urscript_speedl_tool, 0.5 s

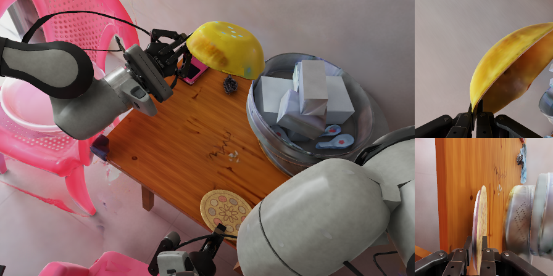R 159 799 194, 46 47 75, 24 -88 40, 16. L 51 520 569, 73 -26 63, 64 60 -49, 5. Camera 864, 14 86 50, 99 -16 0

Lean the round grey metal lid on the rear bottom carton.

speedl(in_tool([0.000, 0.018, -0.010, 0.01, 0.01, 0.01]), a=5) # right
rq_move(255) # right
speedl(in_tool([0.000, 0.000, 0.000, 0.00, 0.00, 0.00]), a=5) # left
rq_move(254) # left
